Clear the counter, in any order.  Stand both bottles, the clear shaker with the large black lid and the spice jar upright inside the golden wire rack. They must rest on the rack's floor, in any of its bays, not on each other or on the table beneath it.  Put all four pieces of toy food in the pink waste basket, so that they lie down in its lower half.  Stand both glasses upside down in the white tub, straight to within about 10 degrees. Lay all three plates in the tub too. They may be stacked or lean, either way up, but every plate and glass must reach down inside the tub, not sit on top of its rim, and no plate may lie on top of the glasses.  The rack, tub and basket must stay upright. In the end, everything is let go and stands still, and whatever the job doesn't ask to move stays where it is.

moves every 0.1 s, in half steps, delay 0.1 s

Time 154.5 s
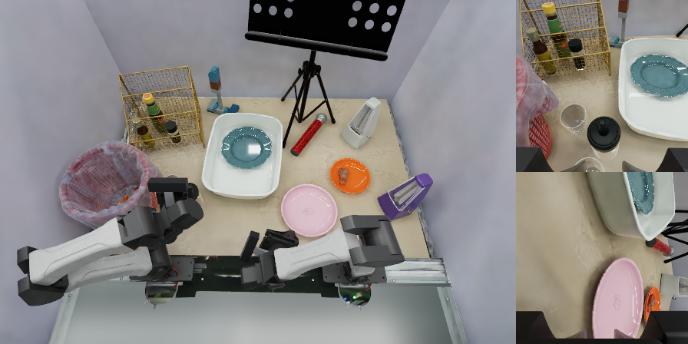C561 R525721312506559581534423554031 L443696333496551586600503502041

R511524509508498492500 L500506506503502490500
R513522509508498492500 L500508504501504490500
R513520509508498492500 L500508502501504490500
R511516509507498490500 L502504500500504492500
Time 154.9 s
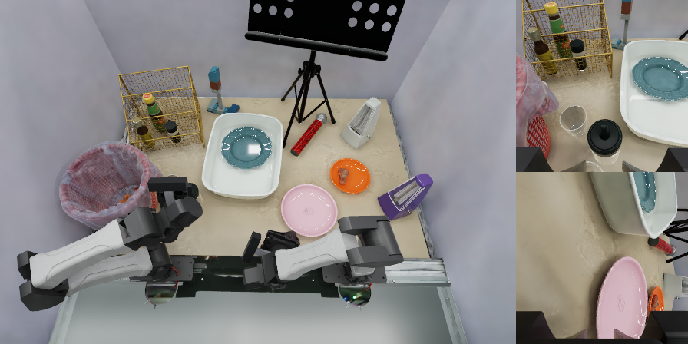C561 R526724313505558581535423553031 L443697334495550587600503504041

R508510508505498490500 L504500498499504490500
R506508508505498490500 L506498498501504490500
R506508508505498490500 L506496498501504488500
R506508506505498490500 L506496498501504488500
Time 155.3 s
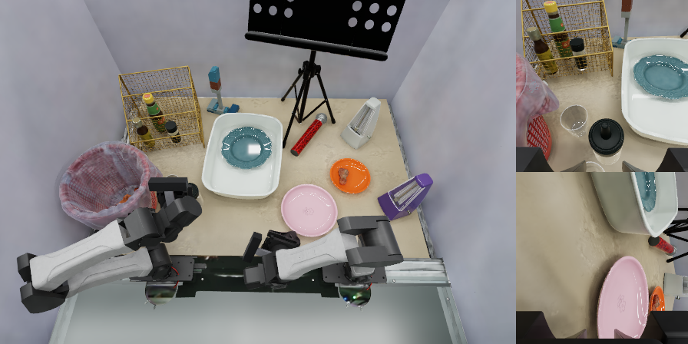C561 R527725313505558581536423553031 L442698335495550586600504503041

R506508506505498490500 L506496498501504488500
R506508506505498490500 L506498498501502488500
R506508506505498490500 L506496498501502488500
R506508506505498490500 L506496498503502488500
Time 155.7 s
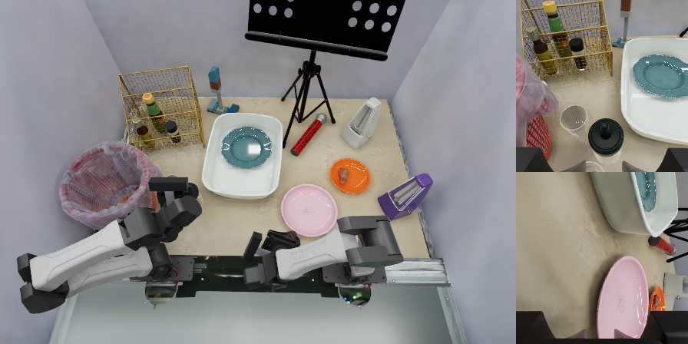C561 R527725313505558581536423553031 L442698335495551586600504503041

R506508506505498490500 L506496498503502488500
R506506506506498492500 L504496498503502488500
R504502504504498494500 L504496498503502488500
L504496498503502488500
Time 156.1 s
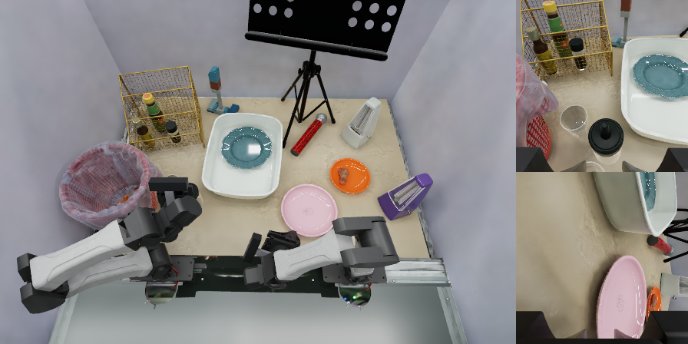C561 R527726314506556582533421552031 L442698335495551586600504503041

L506496498503502488500
L506496498503502488500
L504496498503502488500
L504496498503502488500
L504496498503502488500
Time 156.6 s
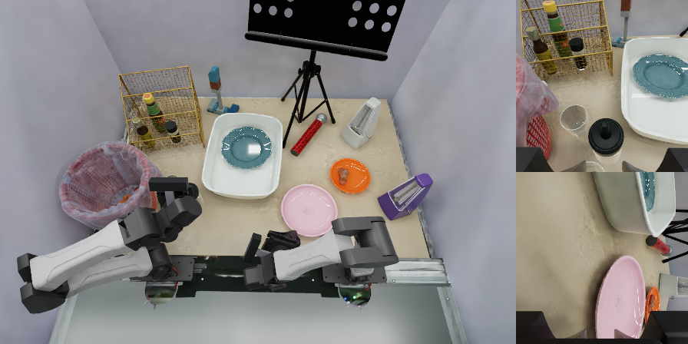C561 R528726314506556583532420551031 L442698335495551586600504503041

L506496498503502488500
L506496498503502488500
L504496500503502488500
L504494500503502488500
L506494498503502488500
L504494498501502488500
L504494498501502488500
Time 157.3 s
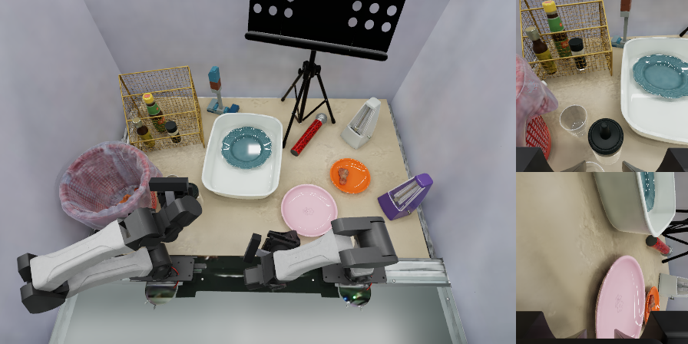C561 R528726314507556583531420551031 L442698335495551586600504503041

R509510510500500502500 L504494498503502488500
R517522521500502504500 L506494498503502488500
R526520531 L503502512503502488500
R526510533 L501508526503502488500
R520502531 L496518534502504492500
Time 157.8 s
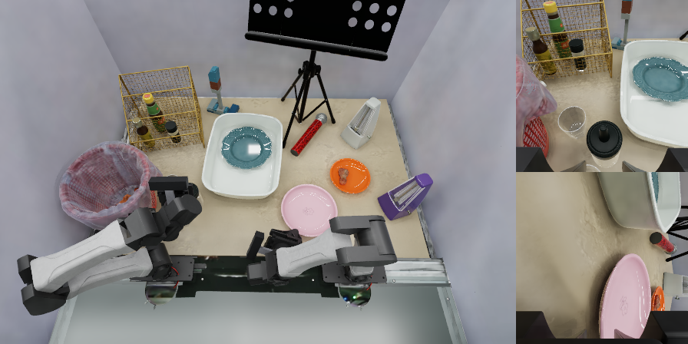C561 R530730317507556583533420551031 L443698337495549587600501505041

R518498531 L498524534500508498500
R513494521 L503518518498512500500
R511494519500498500500 L505516516498514500500
R505498520 L509512520500512496500
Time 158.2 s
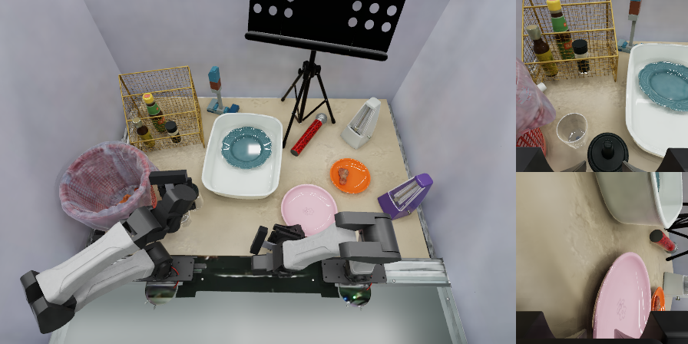C561 R532732321508556583533420551031 L441701342493549587600500508041

R507496522 L507512522502510494500
R507494514 L509510512500510496500
R506494508 L509506510502510496500
R504496504 L509502512504508494500
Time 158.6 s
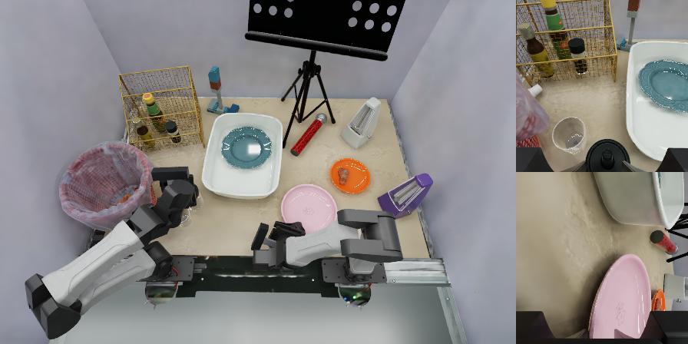C561 R533732323507556583532420551031 L441704346494550586600501506041

R504496504 L507502514504506492500
R504496504500500502500 L507504512504506494500
R502496502 L507502514504506494500
R502496502 L507502512504506494500
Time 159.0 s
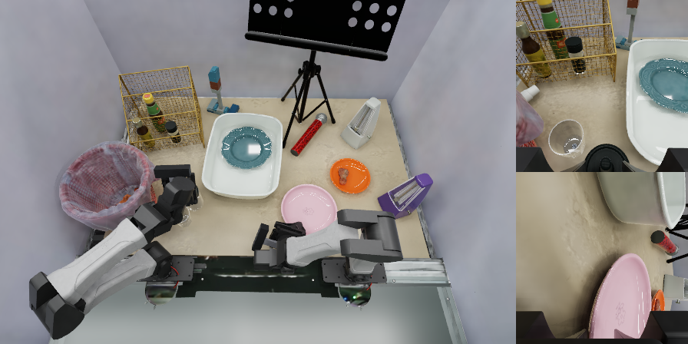C561 R534733324507556583531420551031 L441705348494551586600502506041

R502496502 L506498508504506492500
R502496502 L506496502506506492500
R502496502 L508492502506506492500
R502496502 L508492502506506492500
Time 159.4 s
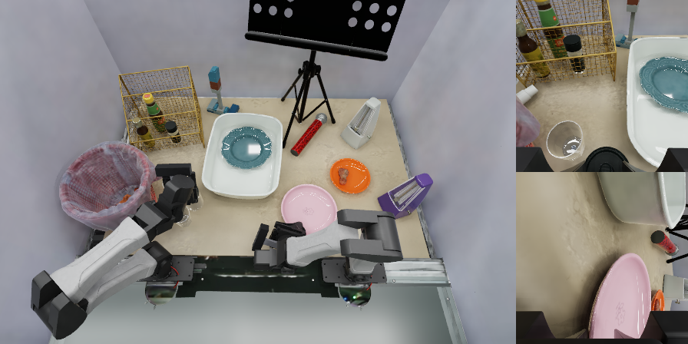C561 R534733324507556583530420552031 L441707350494551586600502505041

R500496502 L506488502506506492500
R498496502 L506488502506504492500
L506488502508504492500
L508488502508504492500
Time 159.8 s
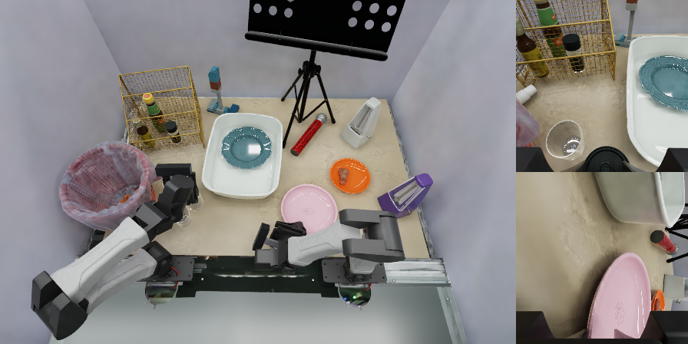C561 R534733324507556583531420551031 L441707350495552585600502504041

L508488502508504492500
L506488502508504492500
L506488500508504492500
L506488500508504492500
L506488500508504492500
L506488500508504492500
L506488500508504492500
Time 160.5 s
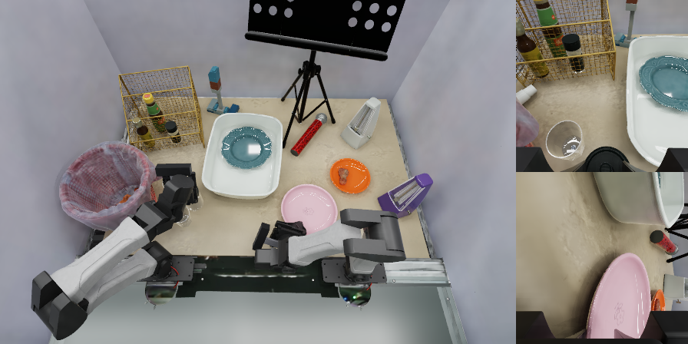C561 R534732324507556583532420551031 L441707350495552586600502504041

L506490502506504494500
L506494502
hold
hold
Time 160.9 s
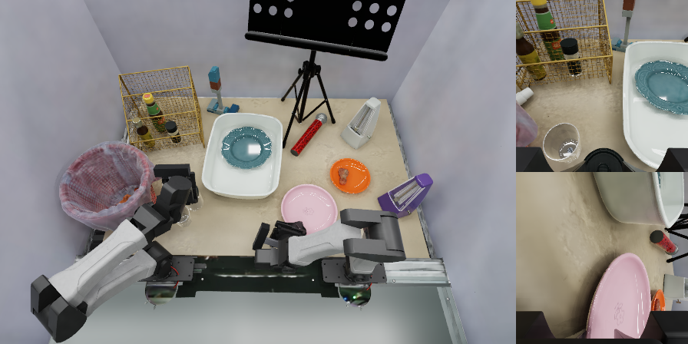C561 R534732324507556583532420551031 L442706350498550587600499503041

hold
L500498500500500498460
L500498500500500500460
L500498500500500500474
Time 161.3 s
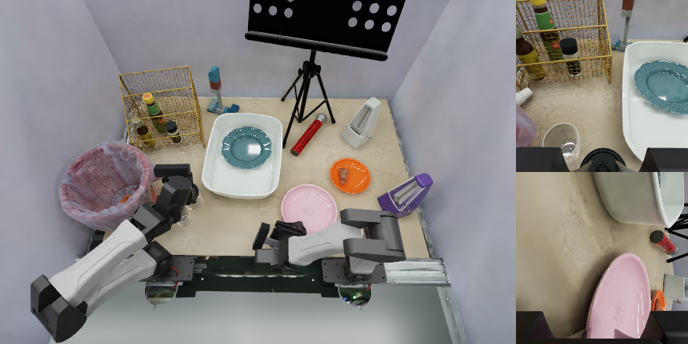C561 R534732324507556583532420551031 L442706350498550587600499503018

L500498500500500500488
L500498500500500500488
L500498500500500500488
L500476504504500498490
L502454508508500494490
L503424516508500494490
L503396524510500493490
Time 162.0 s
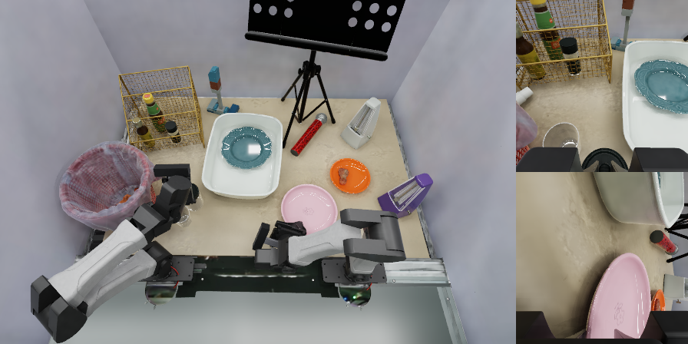C561 R534732324507556583532420551031 L442706349498550587600499502012

L508398530514500491490
L506398530514500493490
L502402528508500498490
L500396530508500498490
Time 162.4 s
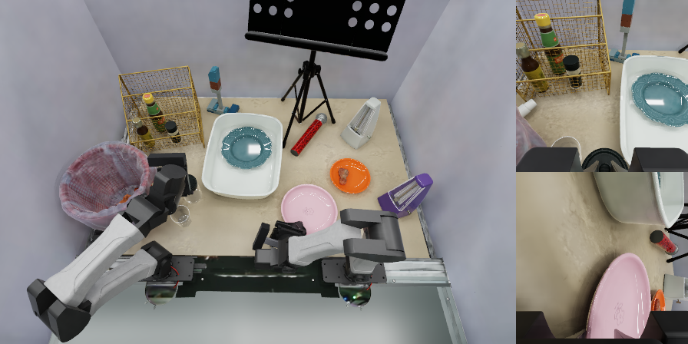C561 R534732324507556583532420551031 L442694352499549587600498502012

L499390544510500495490
L495396552510500495490
L495406554508500498490
L495412558508502500490
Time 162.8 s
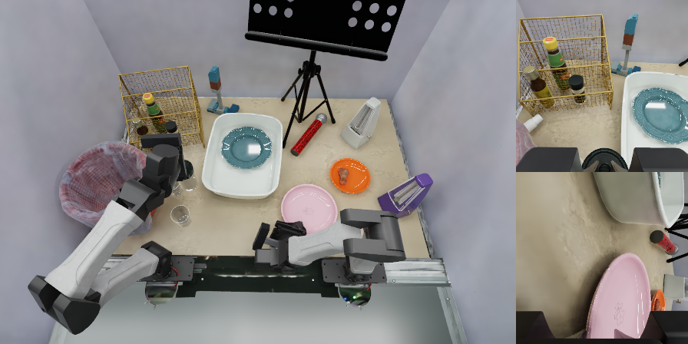C561 R534732324507556583532420551031 L441682359497549587600498504012

L494412562508502500490
L492416565508502500490
L490418567508502498490
L490420569508504498490
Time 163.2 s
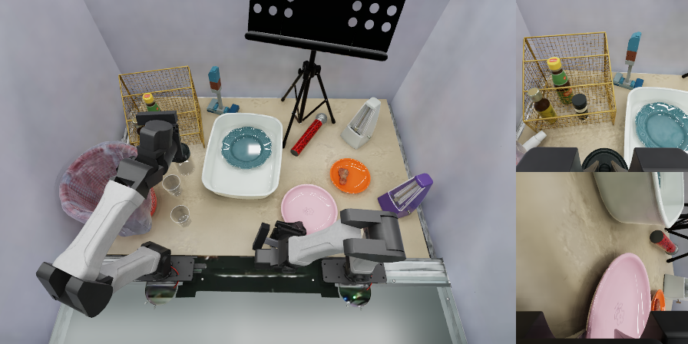C561 R534732324507556583532420551031 L439673369496549587600499505012

L490422567508504500490
R500500500500500498469 L490422569508504500490
R500500500500500498469 L488422571508504500490
R500500500500500498485 L486426571510502499490
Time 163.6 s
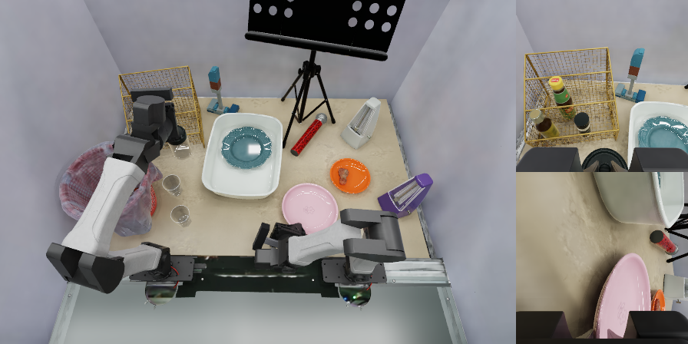C561 R534732324507556583532420551015 L436666379496549587600499505012

L486428571510502499490
L484428573508502500490
L484430571510502499490
L482432575510502499490
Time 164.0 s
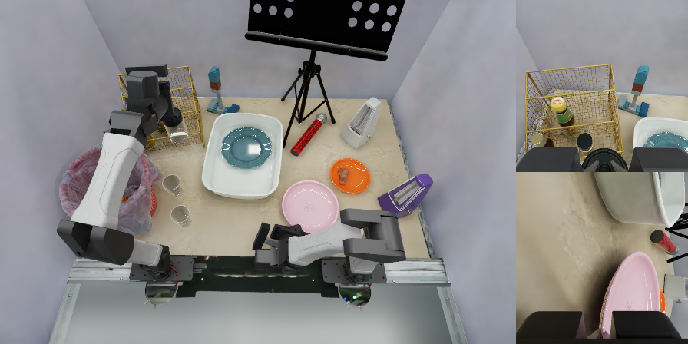C561 R534732324507556583532420551001 L433658392495549587600499506012

L480436575510502499490
L482436575510504499490
R498490500 L480446575510504499490
R498480500 L481450579512504499490
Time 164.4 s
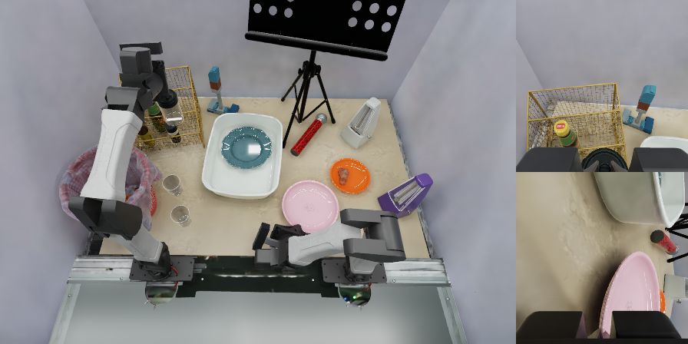C561 R534732324507556583532420552001 L429652405495548587600499506012

R494474500 L480454577512502499490
R488458501500500508499 L482474577510502501490
R486444501499500512499 L484488577508502502490
R484448501497500512499 L487492561508502500490
